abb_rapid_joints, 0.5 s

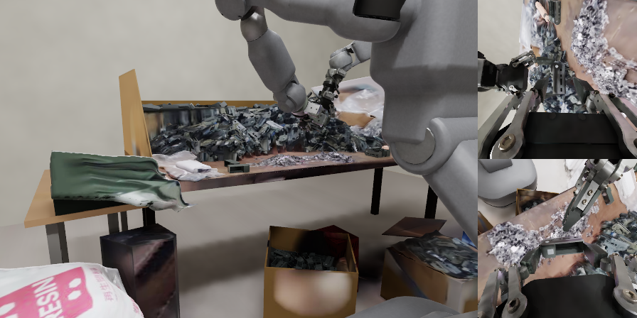R joints -124 -59 74 85 22 29 -41, 527 -60 155, 2 40 -92, 39 84 37, 79. L joints 135 53 -65 -114 12 16 -22, 493 -30 162, 52 -77 -37, 2 44 -90, 49. Camera -499 775 262, 89 -41 -20, -42 -91 0
T_ROB_R: MoveAbsJ [-123.6,-59.3,74.0,85.2,21.8,28.9,-40.6], vmax, fine, tool0;
T_ROB_R: g_MoveTo 79.2;
T_ROB_L: MoveAbsJ [134.5,52.6,-65.1,-113.8,12.2,15.7,-22.2], vmax, fine, tool0;
T_ROB_L: g_MoveTo 49.0;

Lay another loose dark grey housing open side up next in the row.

T_ROB_R: MoveAbsJ [-116.2,-61.7,57.3,86.3,-25.7,46.7,-3.5], vmax, fine, tool0;
T_ROB_R: g_MoveTo 38.2;
T_ROB_L: MoveAbsJ [112.2,46.2,-52.8,-114.7,12.6,-6.2,-4.6], vmax, fine, tool0;
T_ROB_L: g_MoveTo 50.2;
